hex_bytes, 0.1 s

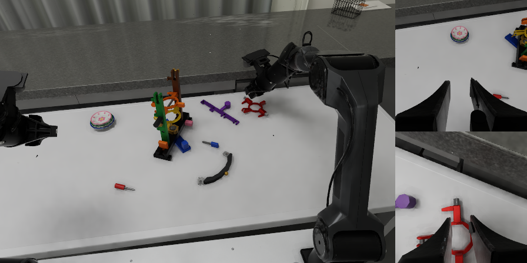R 169 533 725, -27 87 42, 84 0 54, 19. L -331 355 382, -2 71 70, 100 6 -4, 25. Camera 582, -3 70 72, 100 4 0

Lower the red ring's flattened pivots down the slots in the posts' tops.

7FA806830800800800D15800800800800800800BC9
